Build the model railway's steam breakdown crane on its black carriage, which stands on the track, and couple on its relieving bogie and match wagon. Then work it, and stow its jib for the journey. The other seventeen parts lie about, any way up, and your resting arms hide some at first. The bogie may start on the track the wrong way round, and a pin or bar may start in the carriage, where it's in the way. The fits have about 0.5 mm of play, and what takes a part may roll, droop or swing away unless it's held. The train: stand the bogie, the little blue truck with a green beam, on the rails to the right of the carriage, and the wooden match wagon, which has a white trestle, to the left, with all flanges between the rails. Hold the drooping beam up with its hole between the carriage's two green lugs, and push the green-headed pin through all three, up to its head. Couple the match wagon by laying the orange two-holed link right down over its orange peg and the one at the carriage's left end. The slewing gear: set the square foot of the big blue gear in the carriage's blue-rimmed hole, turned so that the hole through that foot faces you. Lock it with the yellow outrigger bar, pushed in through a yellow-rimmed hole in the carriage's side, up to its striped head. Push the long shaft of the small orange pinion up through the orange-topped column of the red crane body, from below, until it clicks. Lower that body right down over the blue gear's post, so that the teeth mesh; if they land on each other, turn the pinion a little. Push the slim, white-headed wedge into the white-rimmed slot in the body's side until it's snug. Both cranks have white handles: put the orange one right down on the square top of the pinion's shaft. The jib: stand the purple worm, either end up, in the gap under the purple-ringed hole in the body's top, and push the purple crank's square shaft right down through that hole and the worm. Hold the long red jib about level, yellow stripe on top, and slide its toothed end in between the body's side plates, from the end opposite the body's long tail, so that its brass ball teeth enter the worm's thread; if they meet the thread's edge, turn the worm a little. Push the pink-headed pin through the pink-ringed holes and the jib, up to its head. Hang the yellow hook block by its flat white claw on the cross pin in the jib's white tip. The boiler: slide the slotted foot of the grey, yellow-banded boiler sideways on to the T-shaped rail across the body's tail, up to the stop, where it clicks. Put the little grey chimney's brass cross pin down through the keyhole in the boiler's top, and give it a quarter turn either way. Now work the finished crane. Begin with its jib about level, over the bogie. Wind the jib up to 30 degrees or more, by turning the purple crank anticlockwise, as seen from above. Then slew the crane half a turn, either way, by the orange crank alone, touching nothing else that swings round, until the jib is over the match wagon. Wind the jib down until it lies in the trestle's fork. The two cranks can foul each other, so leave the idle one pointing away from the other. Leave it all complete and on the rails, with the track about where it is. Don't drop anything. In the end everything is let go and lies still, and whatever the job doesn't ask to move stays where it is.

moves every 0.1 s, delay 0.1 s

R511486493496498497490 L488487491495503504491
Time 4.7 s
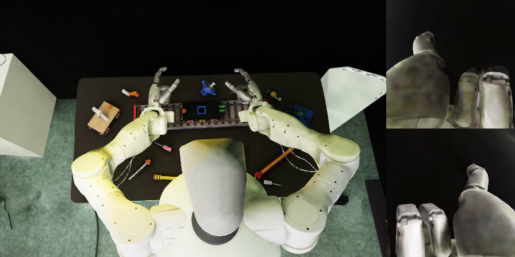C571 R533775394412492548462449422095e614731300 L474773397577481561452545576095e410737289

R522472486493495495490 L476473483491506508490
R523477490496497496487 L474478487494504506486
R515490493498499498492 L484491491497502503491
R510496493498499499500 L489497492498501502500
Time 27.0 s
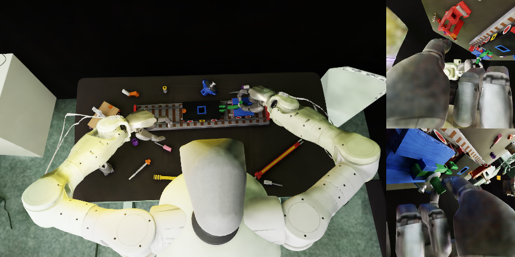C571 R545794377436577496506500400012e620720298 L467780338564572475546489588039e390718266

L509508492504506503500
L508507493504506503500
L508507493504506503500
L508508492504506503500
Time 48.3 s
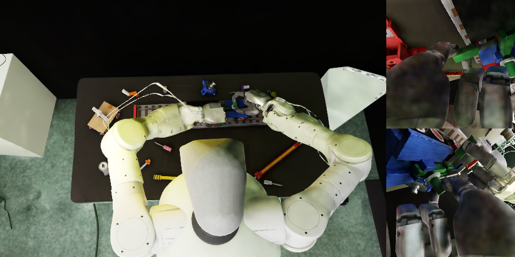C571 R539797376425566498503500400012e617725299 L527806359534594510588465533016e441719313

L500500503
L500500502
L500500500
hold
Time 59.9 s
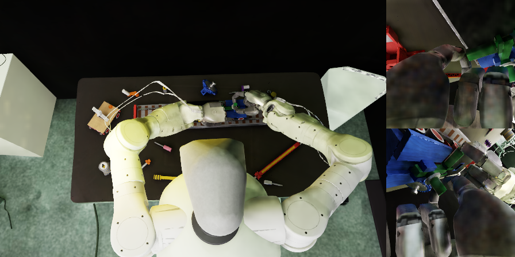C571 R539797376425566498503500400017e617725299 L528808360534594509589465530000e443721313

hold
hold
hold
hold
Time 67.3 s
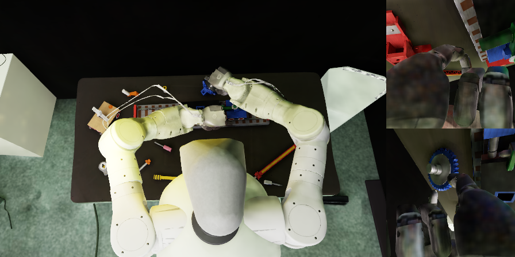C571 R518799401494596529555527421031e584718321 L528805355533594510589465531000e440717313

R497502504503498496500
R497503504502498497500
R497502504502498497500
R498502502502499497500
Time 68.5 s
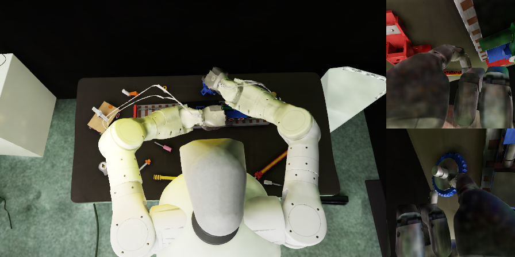C571 R517803405504593537563526427031e577719322 L528805355533594510589465531000e440717313

R498502502503498496500
R499502502502498497500
R500501502
hold
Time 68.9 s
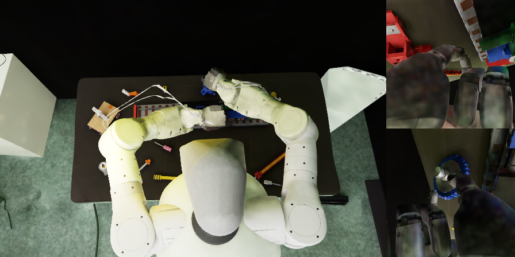C571 R517803406508591540566526430031e576719322 L528805355533594510589465531000e440717313

hold
hold
R499501500
R500503501
R500503502500499500500
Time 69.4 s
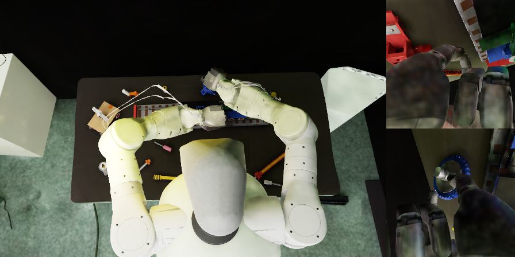C571 R517804406507591540566526430031e575719322 L528805355533594510589465531000e440717313

R500503502500498501500
R500503501
R501502500
R500502501500499500500
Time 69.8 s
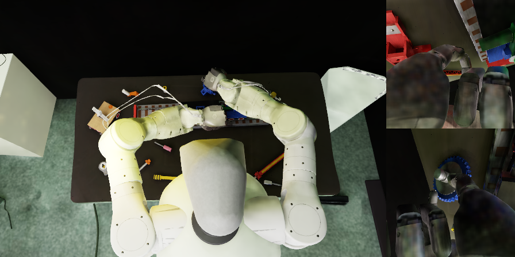C571 R517805406506591540567526431032e575721322 L528805355533594510589465531000e440717313

R500503502
R500503501499498500500
R501503501
R501503502500499501500
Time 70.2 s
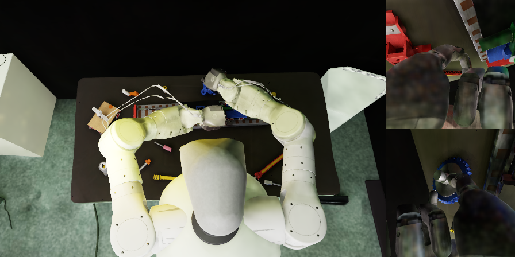C571 R517806407505592540569526432032e574722322 L528805355533594510589465531000e440717313

R500503501
R500502501
R500502501
R500503501
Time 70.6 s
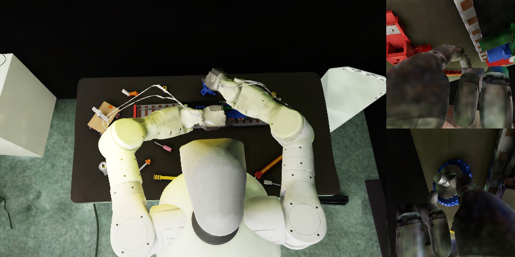C571 R517807407504592540569526432032e573723322 L528805355533594510589465531000e440717313

R500504502
R500503502
hold
R500502501
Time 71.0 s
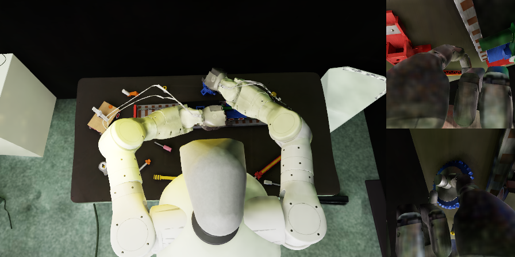C571 R517808408504592540569526433032e572724322 L528805355533594510589465531000e440717313

R501503501
R500504501
R500503501
R500503501
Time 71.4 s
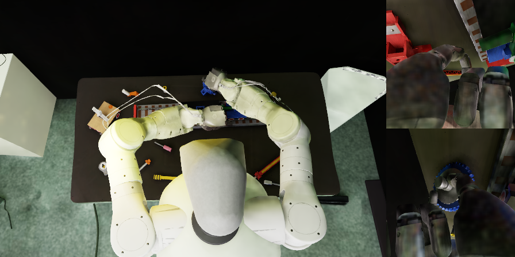C571 R517809409504592540569526433032e571725321 L528805355533594510589465531000e440717313

R501503502
R500503501
R500503501
R500503501
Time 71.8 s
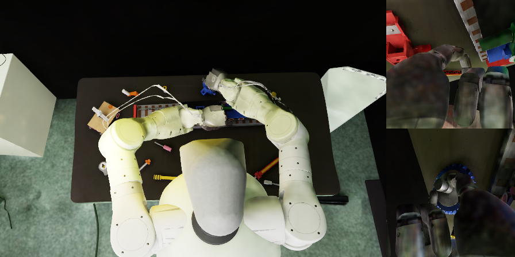C571 R518811409504592540569526433032e570726321 L528805355533594510589465531000e440717313

hold
hold
hold
hold
R500500500500499500475
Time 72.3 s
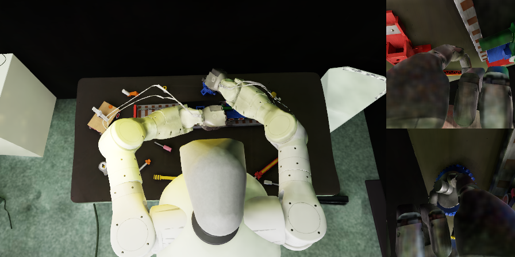C571 R518811409504592540569526433032e570727321 L528805355533594510589465531000e440717313

R500500500500499500475
R500500501500500500491
R500500501500500500494
R500500500500500500494
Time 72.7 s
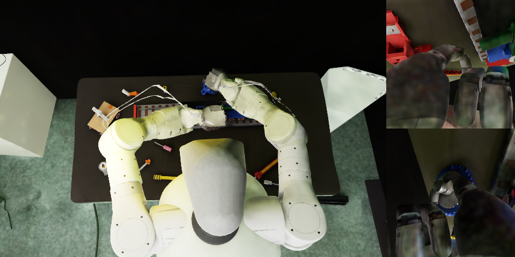C571 R518811410504592540569526433017e570727321 L528805355533594510589465531000e439716312

R500500500500500500494
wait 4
L497482488
L494465477
L489455484499495499500
L487453491498491498500
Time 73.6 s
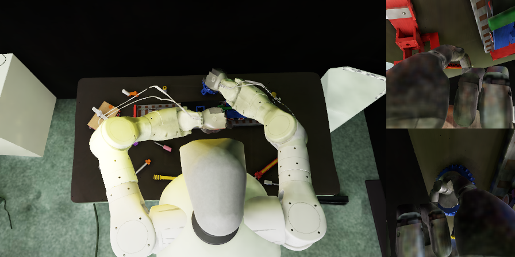C571 R518811410504592540569526433017e570727321 L526794347534594509588465533000e432708310

L484453504498489498500
L482454514498489498500
L482460526498489497500
L482466534498489497500
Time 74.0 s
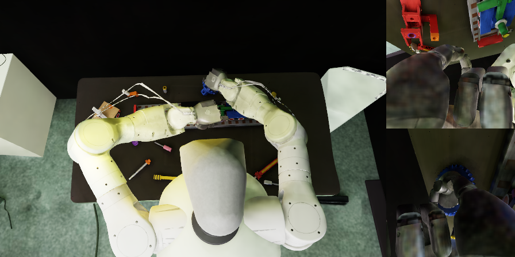C571 R518811410504592540569526433017e570727321 L519775352536593511580463547000e423698305

L488480527498492499500
L494492516499496499500
L496496512499497499500
L496496513499497499500
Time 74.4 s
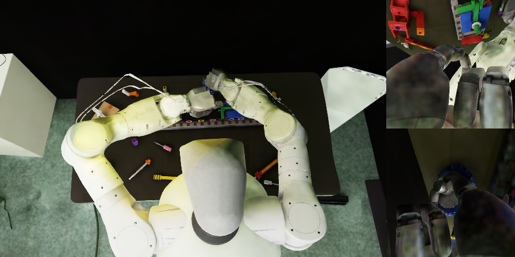C571 R518811410504592540569526433017e570727321 L515769361537592513575463555000e420696303

L496496513499497500500
L496496512499497500500
L496496513
L497497509500498500500
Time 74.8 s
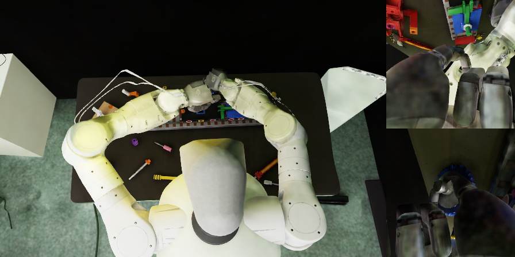C571 R518811410504592540569526433017e570727321 L512767367537592513572463558000e421696303

L498499508500498499500
L498500512499497499500
L498501514499497499500
L498501513
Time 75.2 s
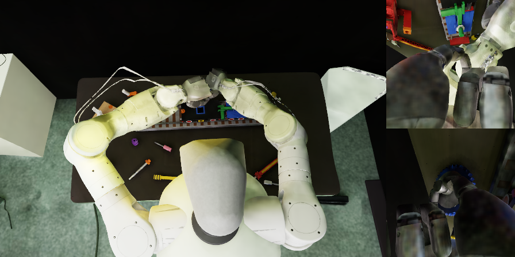C571 R518811410504592540569526433017e570727321 L511767371537592514570462561000e422697304

L498501513499498500500
L498500513499497499500
L497501513499497499500
L498501509
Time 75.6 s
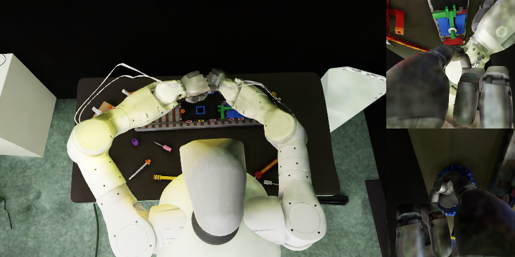C571 R518811410504592540569526433017e570727321 L510767377537592515567462564000e423699306

L500502509500498500500
L500504512499498500500
L499506513499497499500
L499506512
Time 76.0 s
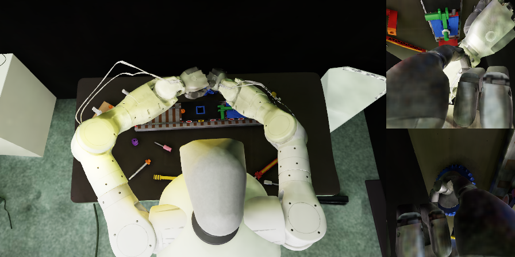C571 R518811410504592540569526433017e570727321 L509769381537592515565463566000e426701307

L499505513499498500500
L500505512499497500500
L500505511
L500504509500498499500
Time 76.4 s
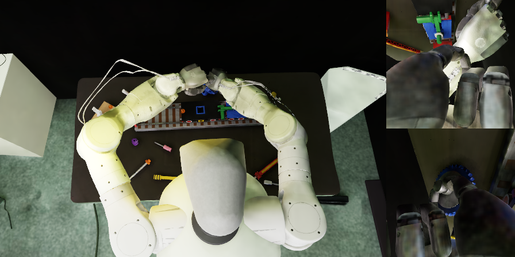C571 R518811410504592540569526433017e570727321 L508771387537592516563463569000e428703308

L501504507
L501505507
L501506506
L501505506
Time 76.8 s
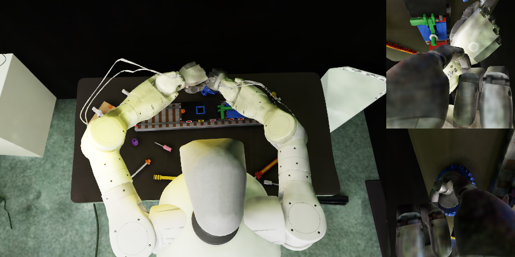C571 R518811410504592540569526433017e570727321 L508773390537591516562462569000e430706310

L501504505
L501504505
L501504504
L501503504
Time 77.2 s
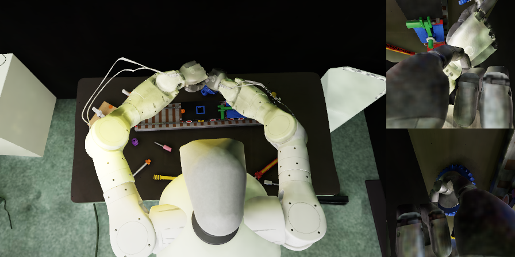C571 R518811410504592540569526433017e570727321 L508775392537591516562463569000e432708311

L500503504
L501502503
L501502502
L501502503
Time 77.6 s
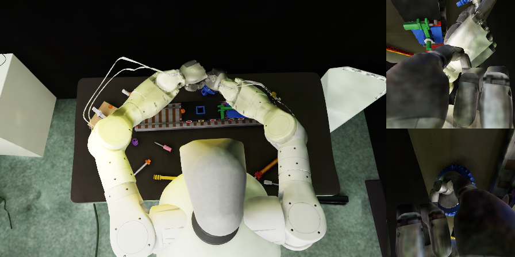C571 R518811410504592540569526433017e570727321 L508776393537591516562462569000e434709311

L500502503
L501502502
L501502503
L501502503
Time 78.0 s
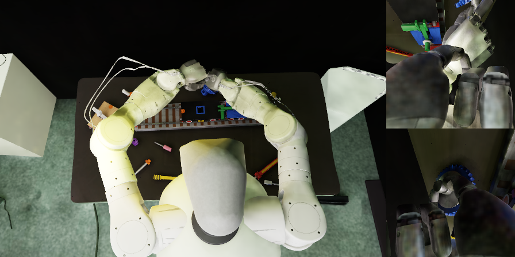C571 R518811410504592540569526433017e570727321 L508777395537591516562463569000e435710311

L501502502
L501502502
L500502503
L500502503
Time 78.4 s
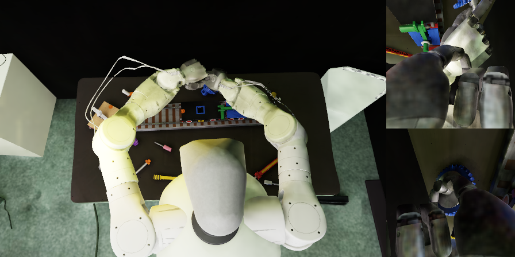C571 R518811410504592540569526433017e570727321 L508778396537591516562463569000e436711312

hold
hold
hold
hold
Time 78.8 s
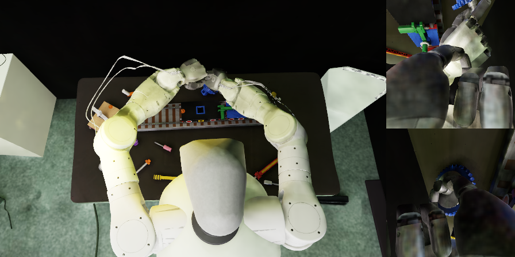C571 R518811410504592540569526433017e570727321 L508778396537591516562462569000e436712312

L495503500
L490505499
L487507499
L487507499
L486507499
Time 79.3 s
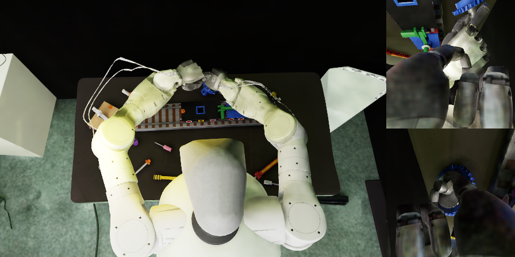C571 R518811410504592540569526433017e570727321 L504781395538591516561462569000e434713311

L488506499
R500495500 L489506499
R500490500 L488506499
R501487501 L486507499
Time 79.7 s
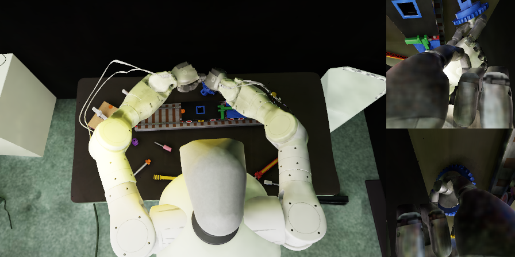C571 R517809409504592540570526433017e571725321 L499783395538591516561462569000e432714310

R501488500 L486507499
R501488501 L486507499
R501489501 L489505500
R500488500 L490505500
